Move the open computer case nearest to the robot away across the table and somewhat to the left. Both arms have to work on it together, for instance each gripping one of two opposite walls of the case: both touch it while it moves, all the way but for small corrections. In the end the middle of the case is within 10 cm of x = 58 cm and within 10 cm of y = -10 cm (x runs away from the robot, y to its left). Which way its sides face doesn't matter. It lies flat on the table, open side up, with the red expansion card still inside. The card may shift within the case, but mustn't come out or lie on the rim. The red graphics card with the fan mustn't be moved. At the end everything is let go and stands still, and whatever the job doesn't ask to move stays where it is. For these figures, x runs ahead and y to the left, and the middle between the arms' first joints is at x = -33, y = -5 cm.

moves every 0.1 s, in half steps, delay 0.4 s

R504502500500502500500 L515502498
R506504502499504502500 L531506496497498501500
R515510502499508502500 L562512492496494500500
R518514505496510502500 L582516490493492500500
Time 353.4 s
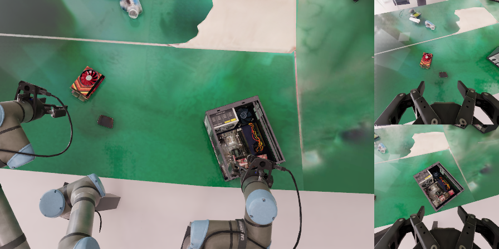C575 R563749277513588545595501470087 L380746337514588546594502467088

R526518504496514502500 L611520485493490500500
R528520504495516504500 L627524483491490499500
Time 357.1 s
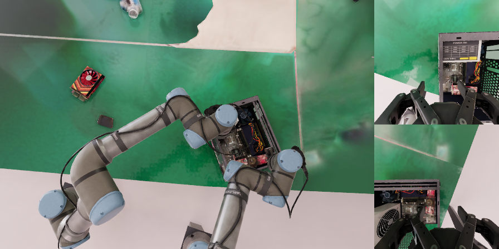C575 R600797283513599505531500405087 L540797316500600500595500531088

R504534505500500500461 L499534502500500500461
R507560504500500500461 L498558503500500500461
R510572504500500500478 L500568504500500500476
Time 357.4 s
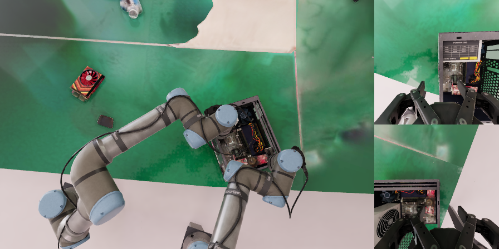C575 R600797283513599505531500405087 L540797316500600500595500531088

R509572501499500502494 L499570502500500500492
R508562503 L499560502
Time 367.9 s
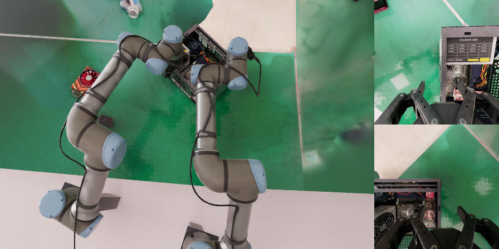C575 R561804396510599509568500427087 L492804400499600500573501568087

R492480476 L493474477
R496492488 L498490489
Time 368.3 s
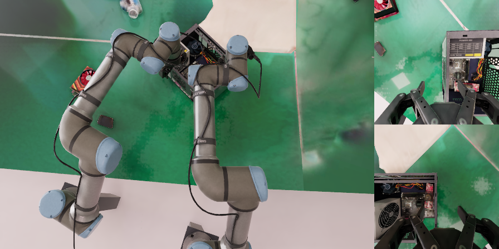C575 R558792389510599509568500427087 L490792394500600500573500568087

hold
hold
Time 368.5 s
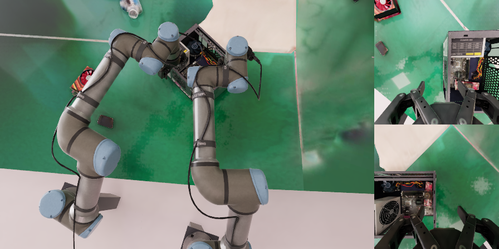C575 R558791387510599509568500427087 L489790392500600500573500568087

hold
hold
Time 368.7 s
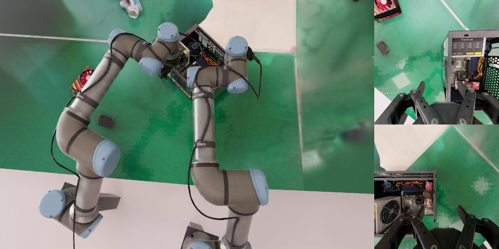C575 R557790387510599509568500427087 L489790392500600500573500568087

hold
hold
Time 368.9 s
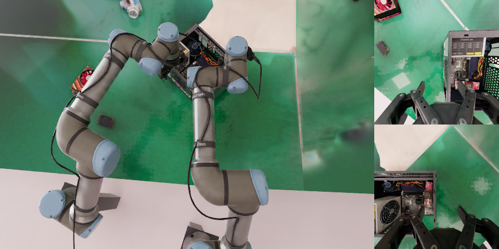C575 R557790387510599509568500427087 L489790392500600500573500568087

hold
hold
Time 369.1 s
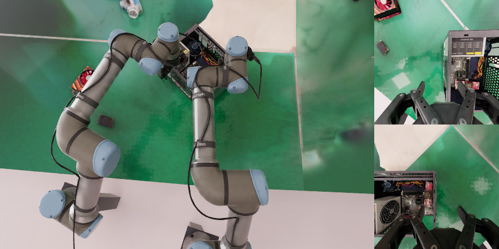C575 R557790387510599509568500427087 L489790392500600500573500568087

hold
hold
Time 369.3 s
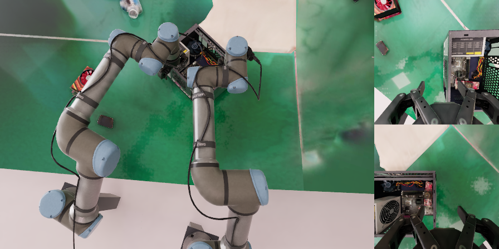C575 R557790387510599509568500427087 L489789392500600500573500568087

hold
hold
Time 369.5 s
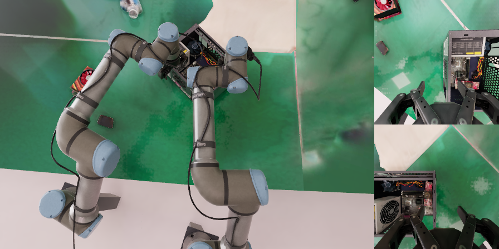C575 R557790387510599509568500427087 L489789392500600500573500568087

hold
hold
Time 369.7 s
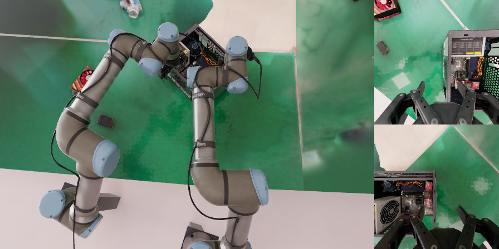C575 R557790387510599509568500427087 L489789392500600500573500568087

done
